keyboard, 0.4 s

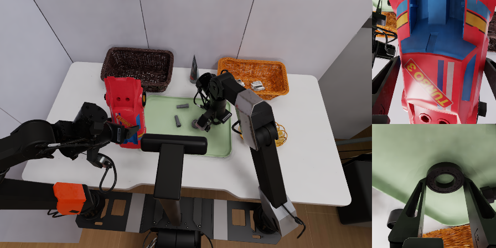R 130 777 460, 9 99 10, -72 0 69, 39. L -185 574 322, 37 67 65, -92 17 35, 90. Camera 799, 0 87 49, 100 -1 0

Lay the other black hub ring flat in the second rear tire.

R> a1 r8 s2 x12 L> x40
